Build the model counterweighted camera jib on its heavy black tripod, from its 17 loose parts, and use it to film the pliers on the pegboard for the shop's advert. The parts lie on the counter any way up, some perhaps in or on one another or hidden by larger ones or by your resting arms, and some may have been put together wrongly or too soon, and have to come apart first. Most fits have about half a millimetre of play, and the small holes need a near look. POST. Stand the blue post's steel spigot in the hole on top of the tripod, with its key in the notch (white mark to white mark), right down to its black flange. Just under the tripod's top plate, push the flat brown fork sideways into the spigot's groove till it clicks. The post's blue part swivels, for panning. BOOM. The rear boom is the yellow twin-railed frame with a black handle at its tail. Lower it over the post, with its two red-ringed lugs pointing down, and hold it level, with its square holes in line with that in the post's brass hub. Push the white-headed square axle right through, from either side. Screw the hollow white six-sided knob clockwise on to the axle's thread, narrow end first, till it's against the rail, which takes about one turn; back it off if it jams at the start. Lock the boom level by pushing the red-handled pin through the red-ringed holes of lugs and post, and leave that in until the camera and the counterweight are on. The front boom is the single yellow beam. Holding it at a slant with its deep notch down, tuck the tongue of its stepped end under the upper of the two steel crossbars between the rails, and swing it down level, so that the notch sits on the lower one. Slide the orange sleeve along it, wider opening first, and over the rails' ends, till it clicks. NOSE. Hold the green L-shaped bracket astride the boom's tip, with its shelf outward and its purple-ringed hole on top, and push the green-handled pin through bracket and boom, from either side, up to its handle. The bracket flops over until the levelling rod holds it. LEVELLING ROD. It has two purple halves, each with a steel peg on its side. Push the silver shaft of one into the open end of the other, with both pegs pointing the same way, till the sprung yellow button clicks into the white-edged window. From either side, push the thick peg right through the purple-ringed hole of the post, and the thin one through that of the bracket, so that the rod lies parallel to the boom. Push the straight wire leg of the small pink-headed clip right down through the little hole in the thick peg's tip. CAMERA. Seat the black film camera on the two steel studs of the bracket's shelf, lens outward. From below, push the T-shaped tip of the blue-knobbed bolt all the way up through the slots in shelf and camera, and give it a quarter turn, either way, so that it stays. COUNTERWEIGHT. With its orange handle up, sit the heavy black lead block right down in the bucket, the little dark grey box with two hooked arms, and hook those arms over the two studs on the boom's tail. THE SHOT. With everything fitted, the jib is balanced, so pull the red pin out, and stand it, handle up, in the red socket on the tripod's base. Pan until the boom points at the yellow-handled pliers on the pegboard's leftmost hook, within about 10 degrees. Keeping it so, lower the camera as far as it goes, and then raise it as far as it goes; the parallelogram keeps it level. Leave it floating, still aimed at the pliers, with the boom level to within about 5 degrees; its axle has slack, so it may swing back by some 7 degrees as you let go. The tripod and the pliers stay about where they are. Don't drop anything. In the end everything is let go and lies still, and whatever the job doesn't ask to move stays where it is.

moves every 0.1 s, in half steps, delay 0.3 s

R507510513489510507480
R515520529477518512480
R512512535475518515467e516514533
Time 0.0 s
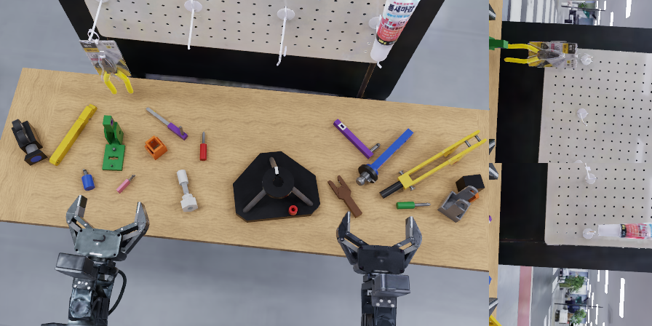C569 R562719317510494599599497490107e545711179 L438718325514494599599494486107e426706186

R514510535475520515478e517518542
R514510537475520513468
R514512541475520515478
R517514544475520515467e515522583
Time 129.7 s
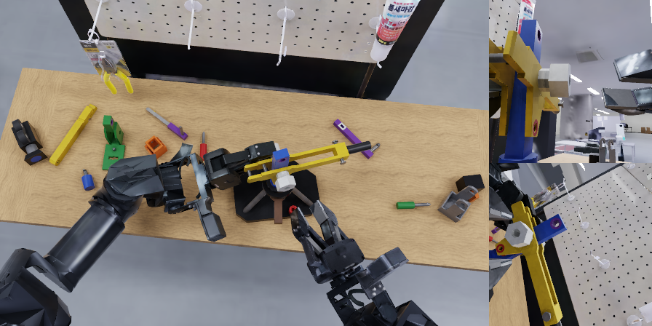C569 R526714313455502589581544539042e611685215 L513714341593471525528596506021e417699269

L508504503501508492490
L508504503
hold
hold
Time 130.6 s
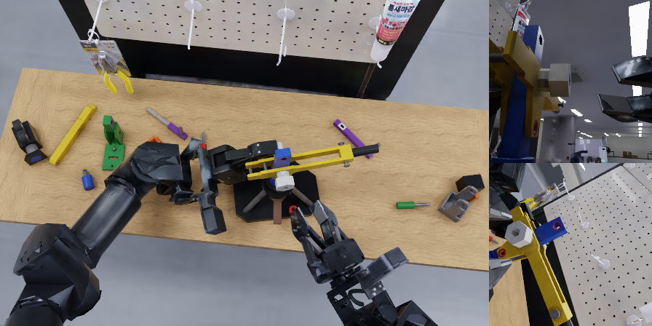C569 R526714313455502589581544539042e611685215 L515714341590459515540591506022e428693278

hold
hold
hold
hold
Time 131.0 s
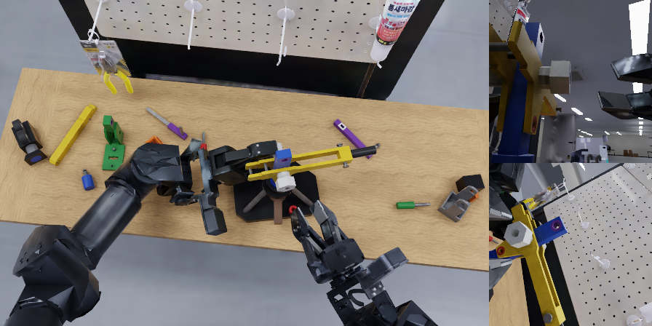C569 R526714313455502589581544539042e611685215 L515715341590460515540592506031e428694278

hold
L486504499
L476510497
L461520494498502504500
L453526491499502506500
L452528499500498520500
L460530502500498534500
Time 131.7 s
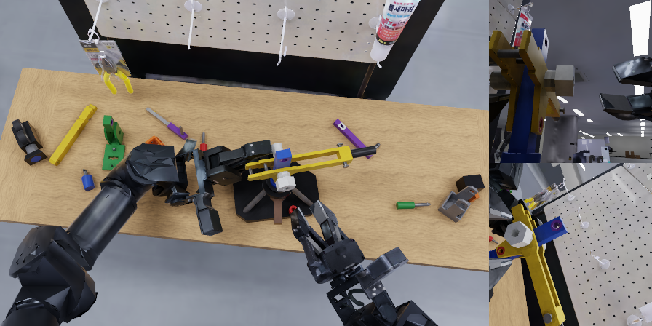C569 R526714313455502589581544539042e611685215 L511716341590460515540592506031e425694277

L466520506502498536500
L475516507502498536500
L479514508502498534500
L477514509502498534500
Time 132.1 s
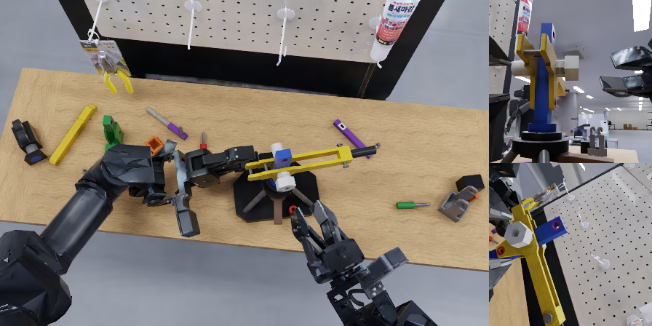C569 R526714313455502589581544539042e611685215 L503722342596477516522597506031e416693275

L479514508502496536500
L479514510502496536500
L481514508502498534500
L481512510502498536500
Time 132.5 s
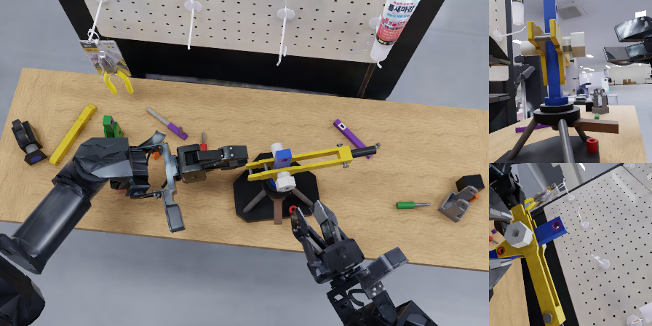C569 R526714313455502589581544539042e611685215 L499726343598504518495600506031e406691273

L481510512502498536500
L481508512502498534500
L481510510502498536500
L483512510502498536500
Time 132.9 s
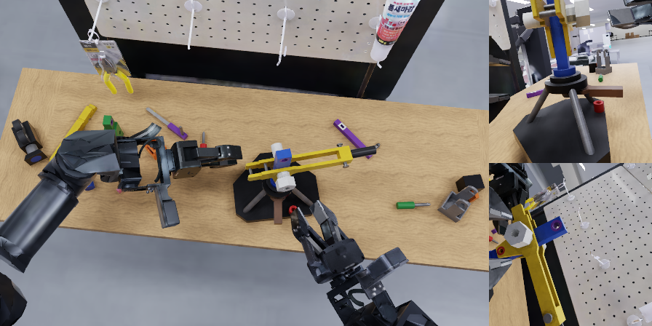C569 R526714313455502589581544539042e611685215 L494731345593531521467594506031e401687272

L483510510502498534500
L483512510502500536500
L485512512502500536500
L487508511502498534500
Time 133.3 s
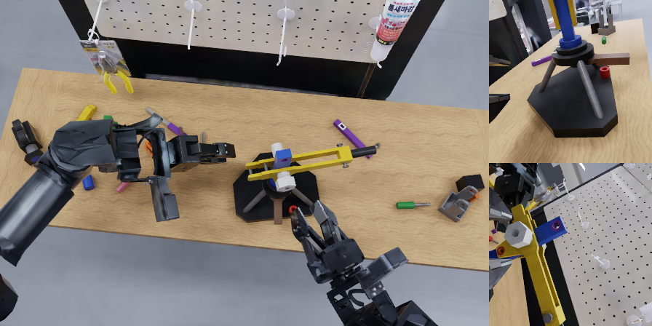C569 R526714313455502589581544539042e611685215 L490734347580555523442581505031e399684274

L489510509502498534500
L489512509502500536500
L489510509500500536500
L489508511500498534500
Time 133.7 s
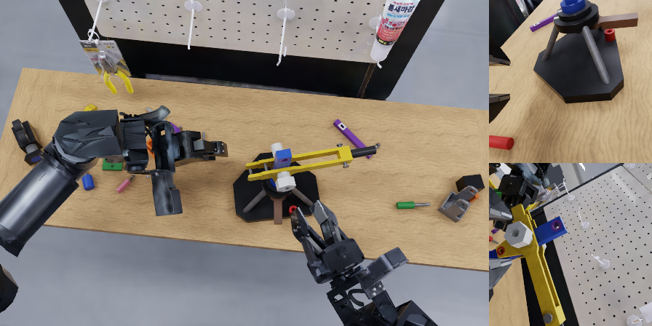C569 R526714313455502589581544539042e611685215 L485738350561575524422562504031e400682277

L487510513502498534500
L489514511502498536500
L497506506502500520500
L501504506502502516500
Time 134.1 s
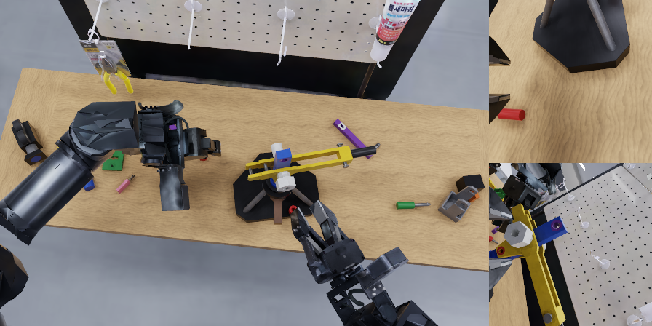C569 R526714313455502589581544539042e611685215 L480741352538589525408538502031e404679281

L489510507501500524500
L494508505500500522500
L498502504501500512500
L499504506501500512500
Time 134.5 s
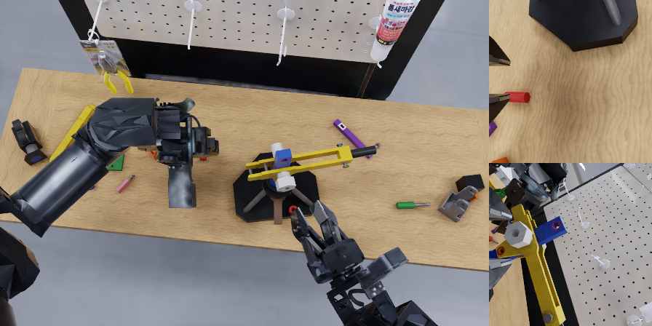C569 R526714313455502589581544539042e611685215 L478743353522594526403523501031e409678284

L493508507500498518500
L494508505500500520500
L495504507500500516500
L500502504501500508500
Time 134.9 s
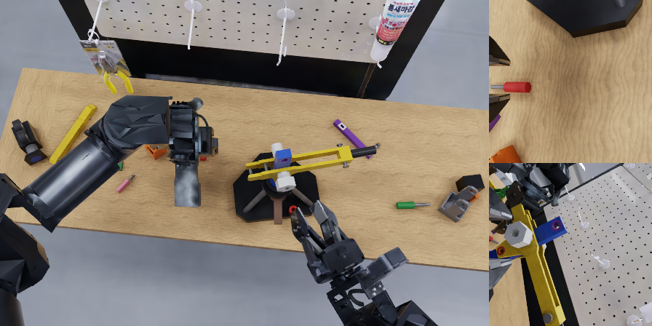C569 R526714313455502589581544539042e611685215 L476745354508596526400508500031e413678286

Le508508499
hold
L504502498
hold
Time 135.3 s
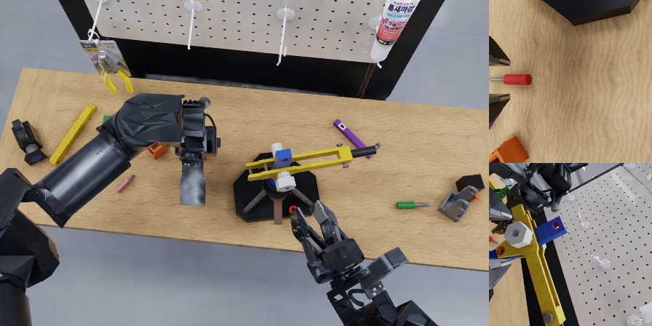C569 R526714313455502589581544539042e611685215 L475746355499596526400499500031e417677288

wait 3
L502522504
L501544510
L499546506
L498536504
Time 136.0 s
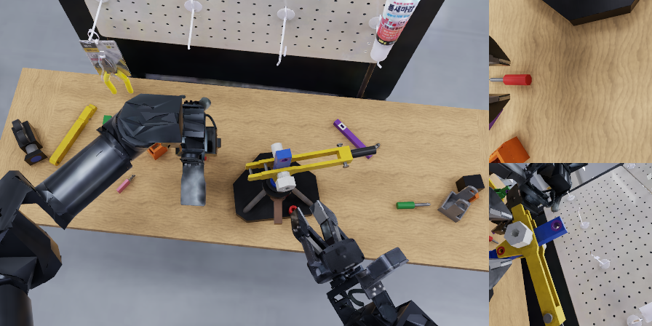C569 R526714313455502589581544539042e611685215 L475747355500596527400500500031e417678287

L501528506
L500524504
L500510502500500502470
L500502502500500502470
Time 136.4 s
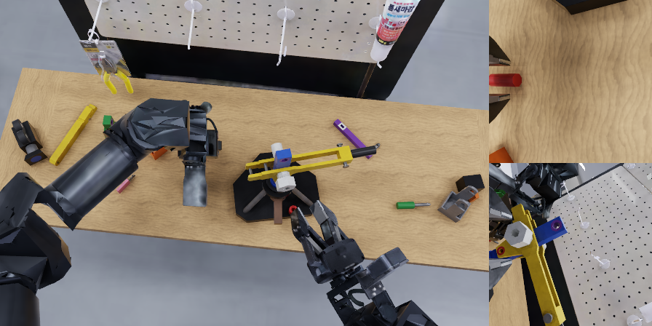C569 R526714313455502589581544539042e611685215 L475754357500596527400500500031e421679288

L500498502500500500481
L500498502500500500487
L500498502500500500486
L500498502500500500486
